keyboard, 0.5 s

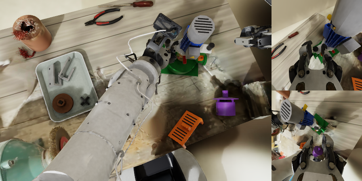R 327 495 265, -61 74 28, 73 40 56, 31. L 132 558 287, 50 42 76, 83 1 -56, 29. Camera 703, 4 98 21, 100 -4 0

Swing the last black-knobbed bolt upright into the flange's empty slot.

R> d20 r13 s4 i16 q8 l3 x1 L> d5 s1 x1
